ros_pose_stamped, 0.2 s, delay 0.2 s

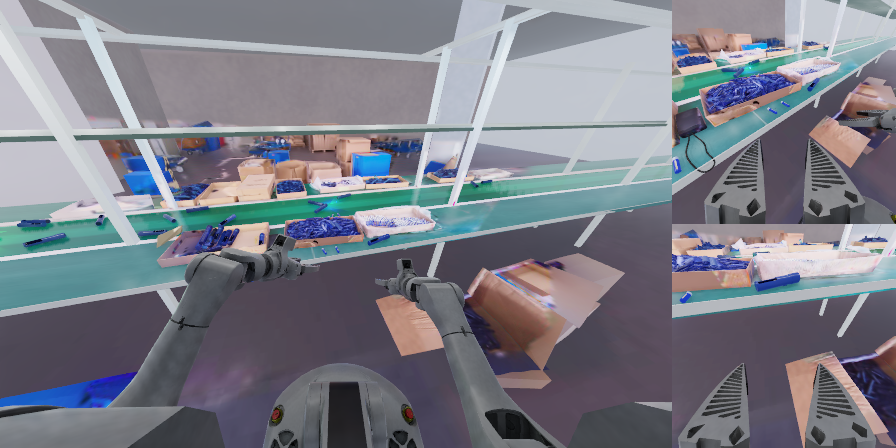R 502 -222 -54, 75 3 -66, 2 -100 -2, 119. L 454 134 89, 70 -38 -60, -47 -88 0, 79. Base. Camera -120 26 597, 87 0 -50, 0 -100 0
right_pose: {position: {x: 0.5020, y: -0.2220, z: -0.0537}, orientation: {x: -0.911, y: -0.003, z: -0.413, w: 0.012}}
right_gripper: {position: 0.1191}
left_pose: {position: {x: 0.4536, y: 0.1340, z: 0.0886}, orientation: {x: 0.868, y: -0.218, z: 0.433, w: 0.110}}
left_gripper: {position: 0.0793}
base: {forward: 0.0000, left: 0.0000, turn_left: 0.000}

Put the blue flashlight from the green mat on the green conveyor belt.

right_pose: {position: {x: 0.5020, y: -0.2220, z: -0.0538}, orientation: {x: -0.911, y: -0.003, z: -0.413, w: 0.012}}
left_gripper: {position: 0.0804}
base: {forward: 0.0190, left: -0.0001, turn_left: -0.039}
